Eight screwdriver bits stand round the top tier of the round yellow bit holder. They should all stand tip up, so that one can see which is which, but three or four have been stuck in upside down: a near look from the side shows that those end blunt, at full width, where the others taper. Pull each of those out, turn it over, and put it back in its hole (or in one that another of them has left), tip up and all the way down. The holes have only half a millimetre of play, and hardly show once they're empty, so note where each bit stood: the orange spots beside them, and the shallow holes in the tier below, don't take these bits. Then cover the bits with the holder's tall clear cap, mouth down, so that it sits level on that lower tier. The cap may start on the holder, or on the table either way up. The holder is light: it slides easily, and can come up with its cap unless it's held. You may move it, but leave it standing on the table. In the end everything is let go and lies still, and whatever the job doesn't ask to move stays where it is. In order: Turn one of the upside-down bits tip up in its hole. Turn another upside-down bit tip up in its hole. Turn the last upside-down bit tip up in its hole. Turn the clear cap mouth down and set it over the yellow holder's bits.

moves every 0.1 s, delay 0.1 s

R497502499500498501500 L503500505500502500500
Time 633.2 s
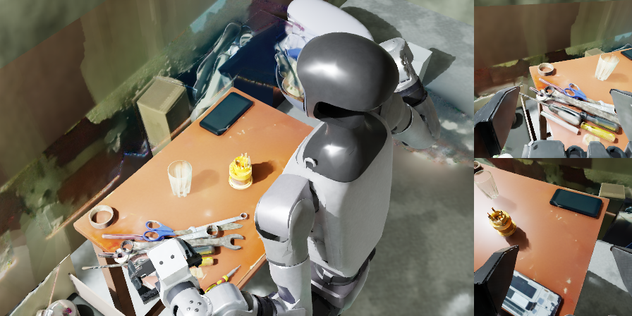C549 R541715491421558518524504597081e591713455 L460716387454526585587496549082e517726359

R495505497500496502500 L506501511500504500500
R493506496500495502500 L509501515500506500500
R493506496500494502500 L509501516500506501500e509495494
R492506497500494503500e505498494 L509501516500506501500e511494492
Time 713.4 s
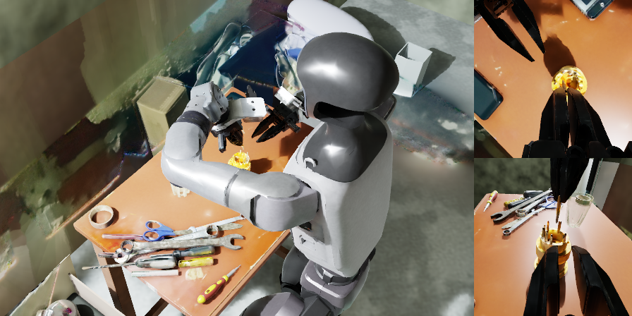C549 R507741474424515437435488575012e566710478 L499735465539590517508516402002e473687412

R503491491505496510500 L506494493514495481499
R503492490505496510500 L508494493514496481499
R503491490505495510500 L507493493514496482499
R502491491505495510500 L508492493515496482499
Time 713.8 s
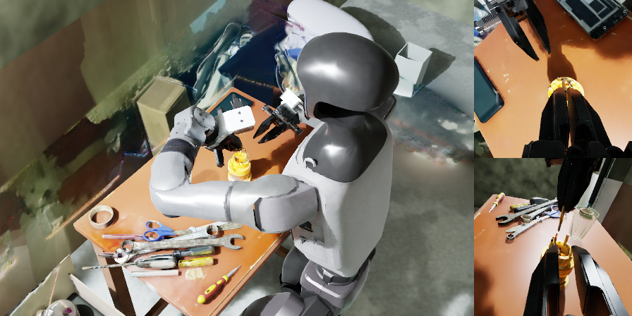C549 R508738470426511433433475570012e566710477 L500734462555576534520527406002e469693401

R502492489505495509500 L506492493515495482499
R502492489505495510500 L506491493515495482499
R502492489505495510500 L505492493515495482499e506524476
R502492490505495510500 L505492493514495481499e508525477
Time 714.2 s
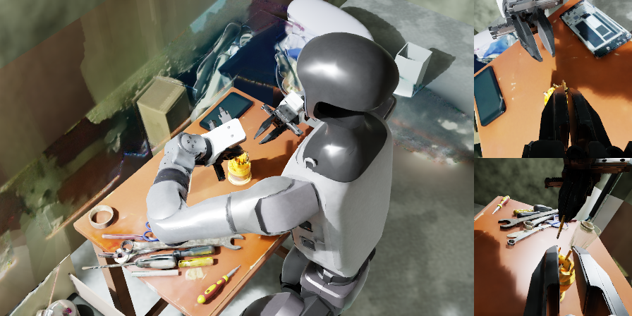C549 R508735467430507429432463564012e566711477 L500734458566557549534535413002e469700391

R502493490506495509500 L503491493515495482499
R502495492504497506500 L500492496511496489499
R501495492503497506500 L501493496510496489499
R501495492503497507500 L502494495510496488499
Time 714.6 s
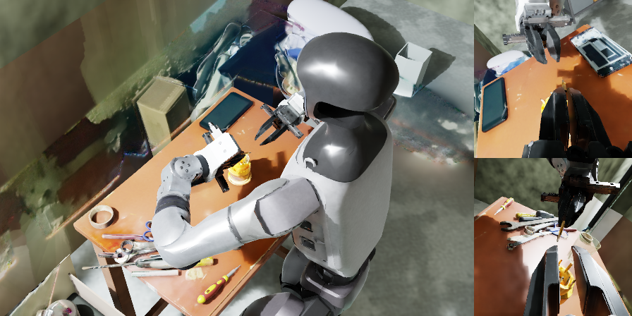C549 R508733464433504426433454558012e566711476 L501732456572537559546539420002e472707384

R501496493503497507500 L502495494509496488499
R500496493503497506500 L502494494509497489499
R500496493503497506500 L502495495509497488499
R500496493503497506500 L502496494509497488499
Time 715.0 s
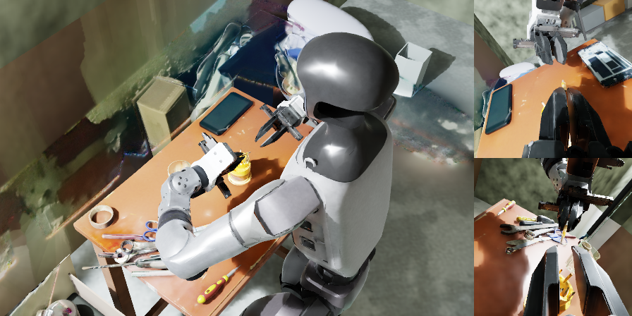C549 R508732462435502424435447554012e565712476 L500732454572522566555540427002e474710381

R499496494502498505500 L502496496506497491499
R499497495502498505500 L503496495506498492499
R499497495502498505500 L504496495506498491499
R498498495503498505500 L503497495506497490499
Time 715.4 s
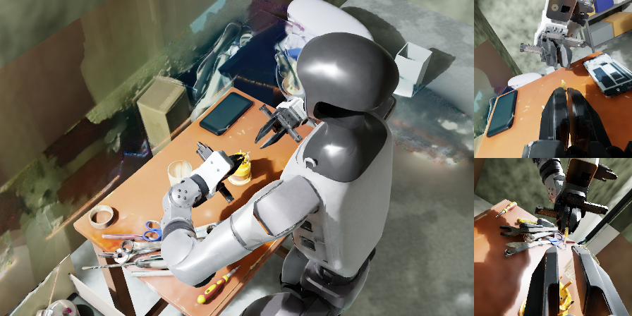C549 R508731460437501423437442551012e564713476 L500731453571510570561540432002e476714380

R499499495503498504500 L503498495505498491499
R498498495502498504500 L503498495505498492499
R498498496501499503500 L503498496505499493499
R497499496 L503498496504499493499
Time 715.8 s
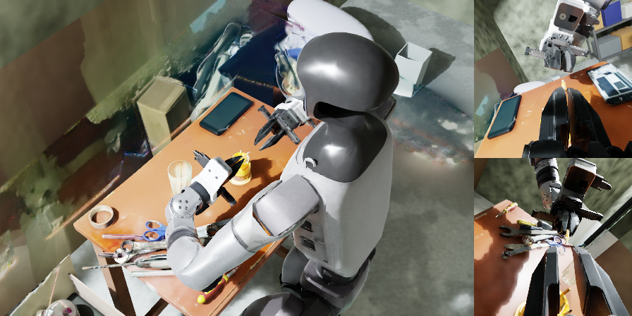C549 R508731458439501421438438548012e563713476 L500731452569500572567538436002e479717379

R497499497 L503498496504499493499
R497499496 L504499495503499494499
R497499496e502505496 L504499496503499494499
R497499496e502505495 L504499496503499494499
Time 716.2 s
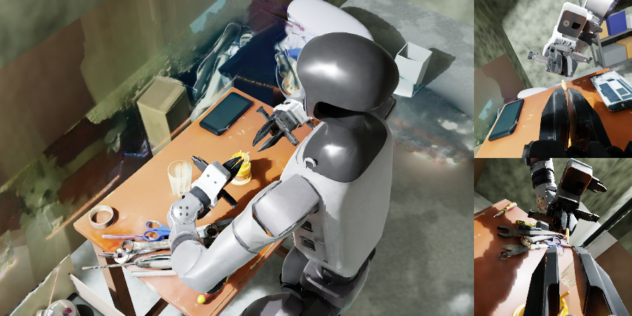C549 R507731458438501421439437548012e563713475 L500730451568493573570537439002e480718379

R498499496 L504499496503499493499
R498499496 L504499496503499493499
R499499496 L504499496503500495499e509508499
R500500497 L504500497502500496499e508507498
